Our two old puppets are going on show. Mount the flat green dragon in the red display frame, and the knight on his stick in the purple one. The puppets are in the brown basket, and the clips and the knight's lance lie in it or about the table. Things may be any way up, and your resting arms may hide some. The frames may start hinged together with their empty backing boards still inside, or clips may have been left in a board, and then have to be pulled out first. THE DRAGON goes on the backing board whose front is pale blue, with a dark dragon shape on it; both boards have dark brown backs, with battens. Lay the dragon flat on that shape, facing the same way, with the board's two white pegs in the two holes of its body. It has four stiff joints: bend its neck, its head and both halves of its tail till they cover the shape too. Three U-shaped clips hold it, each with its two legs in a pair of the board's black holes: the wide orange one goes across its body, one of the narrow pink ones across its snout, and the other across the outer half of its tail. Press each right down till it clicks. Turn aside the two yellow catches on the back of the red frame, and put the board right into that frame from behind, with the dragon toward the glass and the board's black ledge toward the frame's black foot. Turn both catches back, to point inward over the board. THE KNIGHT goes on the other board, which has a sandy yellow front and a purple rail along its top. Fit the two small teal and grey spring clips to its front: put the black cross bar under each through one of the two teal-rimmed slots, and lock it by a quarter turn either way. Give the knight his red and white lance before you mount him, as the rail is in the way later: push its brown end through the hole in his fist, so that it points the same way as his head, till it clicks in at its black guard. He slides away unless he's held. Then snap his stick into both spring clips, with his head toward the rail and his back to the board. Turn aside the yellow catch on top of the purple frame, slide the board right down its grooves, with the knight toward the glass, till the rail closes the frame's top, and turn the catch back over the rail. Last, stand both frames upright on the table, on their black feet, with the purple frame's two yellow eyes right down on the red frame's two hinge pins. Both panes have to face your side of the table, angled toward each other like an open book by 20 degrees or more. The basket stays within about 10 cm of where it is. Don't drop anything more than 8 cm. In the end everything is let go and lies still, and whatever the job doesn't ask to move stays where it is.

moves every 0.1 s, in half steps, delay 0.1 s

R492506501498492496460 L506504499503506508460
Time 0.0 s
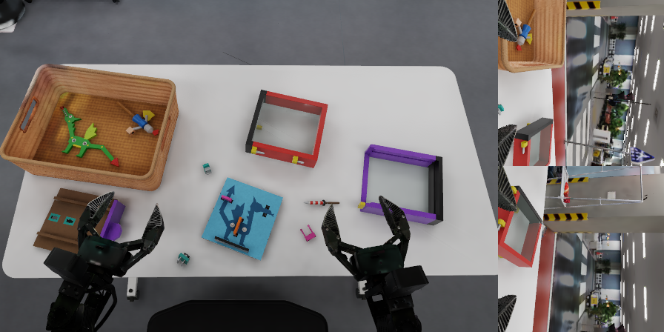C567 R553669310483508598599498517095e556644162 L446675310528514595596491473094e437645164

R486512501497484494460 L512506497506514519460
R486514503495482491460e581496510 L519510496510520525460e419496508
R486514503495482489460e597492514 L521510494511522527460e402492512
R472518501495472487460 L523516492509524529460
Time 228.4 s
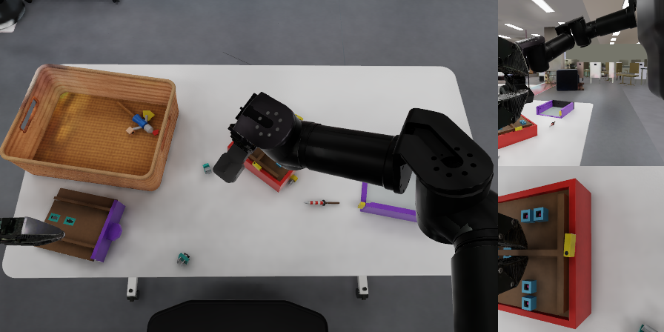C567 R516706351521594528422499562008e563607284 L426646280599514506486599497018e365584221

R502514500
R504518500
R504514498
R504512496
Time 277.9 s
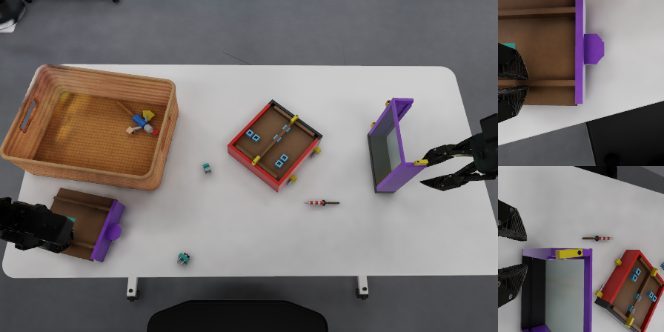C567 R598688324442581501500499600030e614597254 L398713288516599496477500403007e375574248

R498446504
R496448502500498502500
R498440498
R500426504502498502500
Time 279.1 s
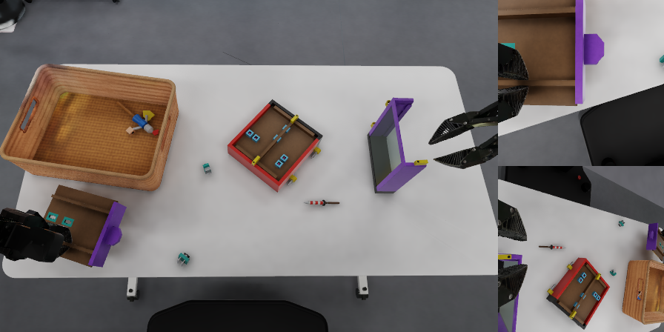C567 R586652322434575496492499600031e622585242 L403701284519598505473510404007e374563240

R439496486501492510500 L530486477517508494494
R425498484499490512500 L538484464519510492494
R449500487499492508500 L523488476513506495494
R449502489499492508500 L522490478511506495494
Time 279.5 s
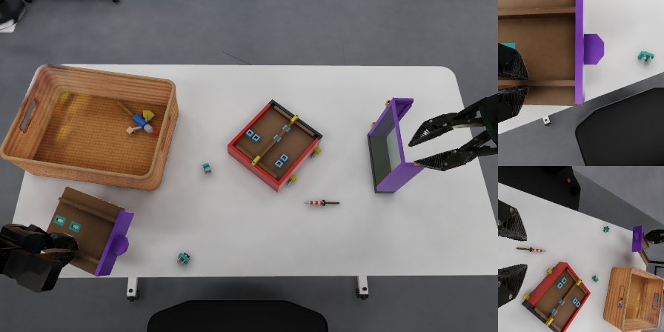C567 R575651319429570492487498599031e622585242 L409699280524596515468522408007e374558236

R435502485499490512500 L525486488519508494494
R423502482499488514500 L532484481519510492494
R447504487499492508500e498514504 L522490486511506495494
R447502487499492508500e497516506 L519490492511506495494
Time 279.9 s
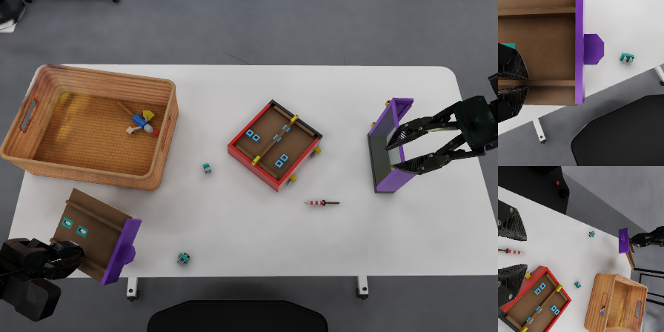C567 R563650317425565488481497598031e621585243 L415696277530592524464534413007e375556234

R435500485499492512500 L522486498519508494494
R426502480499490514500 L527484495519510494494
R447504485499492508500 L519490494511506495494
R449504487499492508500 L518490500513506495494
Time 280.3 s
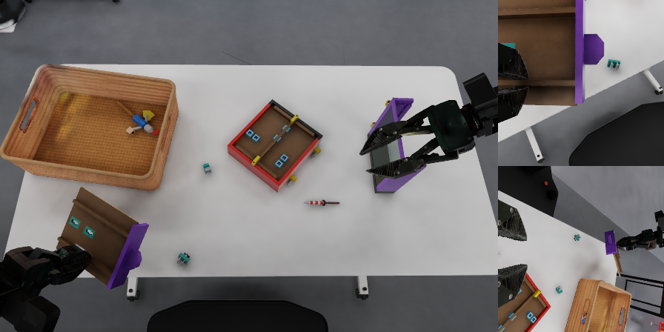C567 R551650314421559484476495597031e620588245 L419693276535588532461545420007e375555233

R435502485499490512500 L522486502519508494494
R422502480499488514500 L528484501519510492494
R447502487499492508500 L518490500513506495494
R449502487499492508500 L518490502513506493494
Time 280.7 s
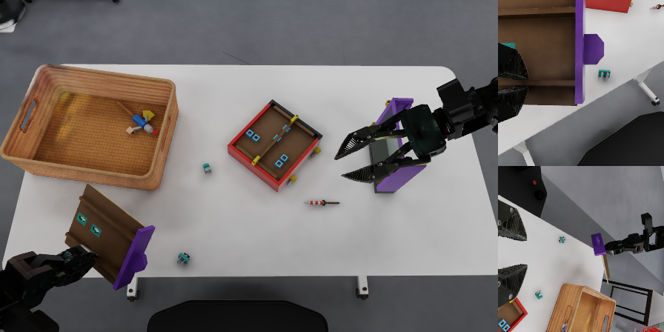C567 R540650312418553479471494595031e618589249 L424691277541582540458556428007e374556232

R435500485501492512500 L524486504517508492494
R422504478499488512500e483526524 L526486505519508492494
R447504485497492508500e488522517 L518492502513506495494
R447502487499492510500 L518492502513506495494
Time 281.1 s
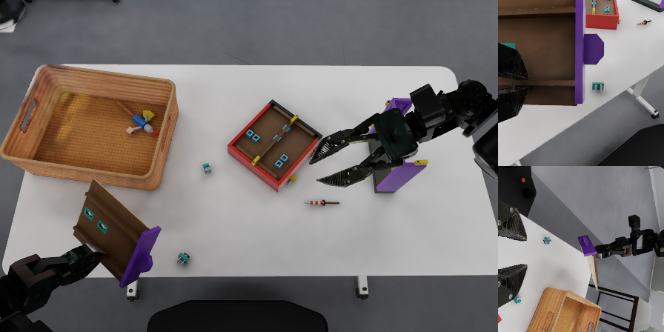C567 R528650309416547474466491594031e615592253 L428688278548574547458566438007e373558231

R437502486501492512500 L521488506517508494494
R424502478499488512500 L526486505517510492494
R449502485497492508500 L516492504513506493494
R447500487499492510500 L511492507513506495494
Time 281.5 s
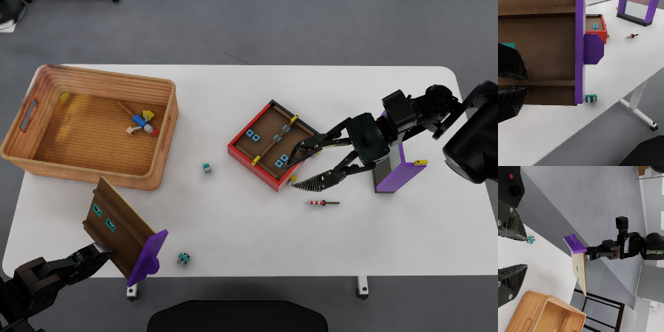C567 R516650306414541469461489591031e612595258 L433685280554566552458575449007e371561230

R437500486501492512500 L519488510517508494494
R424502480499490512500 L523486512521508492494
R449502487497494508500 L514492505513506495494
R449502487499492510500e476532518 L511492509513506495494
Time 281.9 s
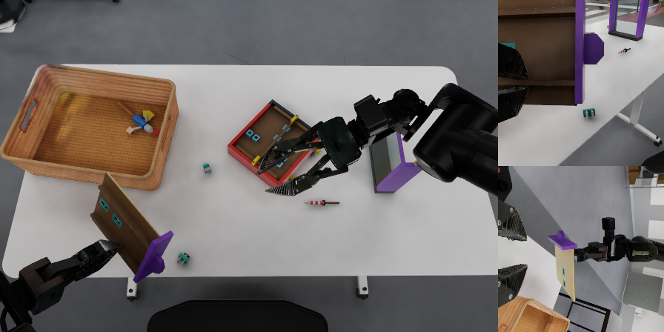C567 R504650303413535464457486589031e607599263 L437683282560557556459582461007e370566229

R437502486501492512500e468540521 L517488516517508494494
R424502478499488514500 L520486520519508492494
R449502487499492510500 L513490515515506495494
R449502487499494508500 L510490519515506495494
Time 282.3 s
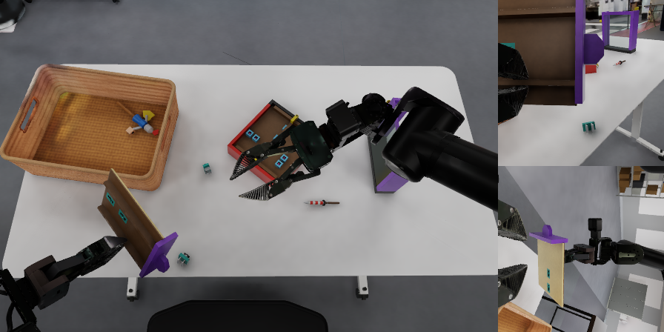C567 R493649301413528458453482586031e600605268 L440680284566548559461588473007e368570228

R437504486499492510500 L515486528519508494494
R424502478499488514500 L517486534519510492494
R449504487499492510500 L510490523513506493494
R467530491499494508500 L507490533515506495494
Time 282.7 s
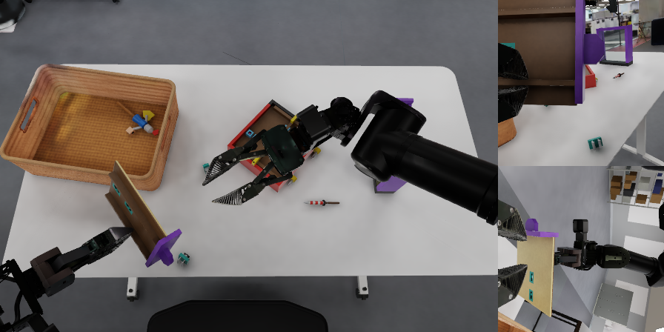C567 R481650298414521453449479584031e592610272 L444678289571537560464592485007e366577226

R472548495499496506500 L512486539517508494494
R471556489498496504500 L510486543519508494494
R477544492498496504500e460550496 L507488535515506495494
R487538493e469544493 L505490531511504495494
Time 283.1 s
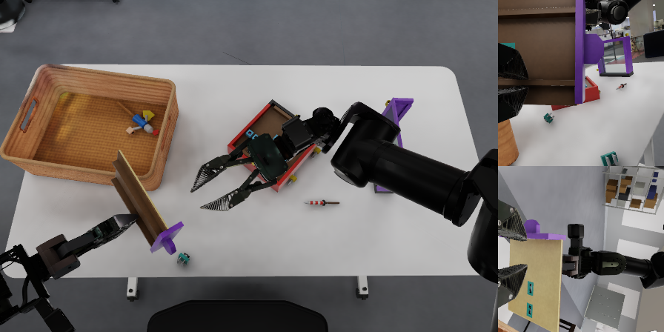C567 R476657297415518451448477582031e584617273 L446675296576528559467594497007e365584223

R492528497500500504500 L504490524510504497494
R496524500 L502492520508504497494
R496520498 L502494516506502497494
R496518496 L502494516506502499494
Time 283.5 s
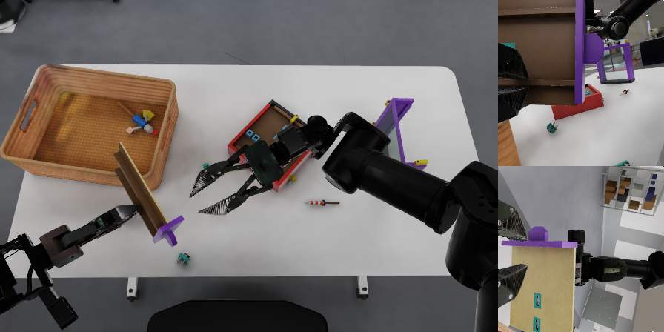C567 R475663297415516450448476582031e580623272 L447674300578523558470595504007e365590221

R496516496498498500500 L503494514506502499494
R496518496 L500494516
R496516498 L501494512504502498494
R496510498 L501496510
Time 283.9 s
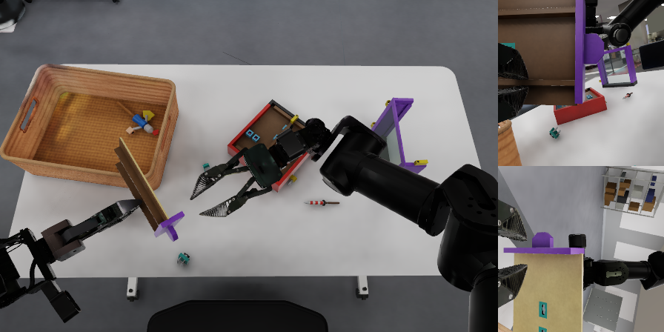C567 R475666297415516450447476581031e578624272 L448673302579520558471595507007e365593220

R496504498 L499498506
R496500496
R496500496
R496500496
R496500498
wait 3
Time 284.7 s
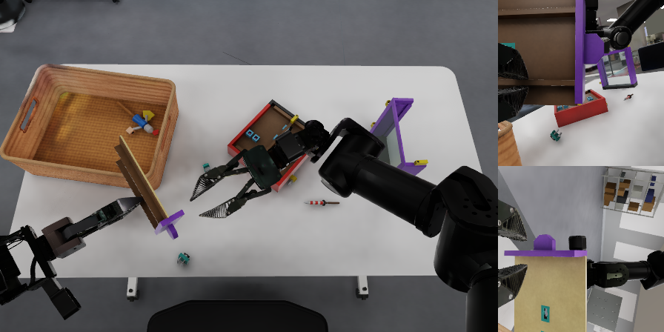C567 R475667297415516449447477581031e577625272 L448673303579519558471595509007e365594220

hold
R485500492500500502495
R475502485500500500495
R474504479
R487502489
R489500493
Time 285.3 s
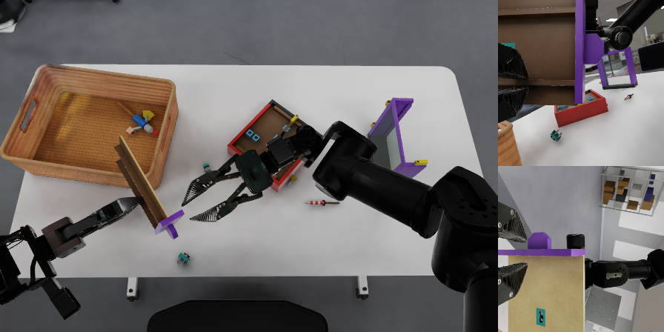C567 R470667294415515450447477582027e577626272 L448673303579519558471595509007e365594220

R489502493
R487504489
R489504491
R489504491
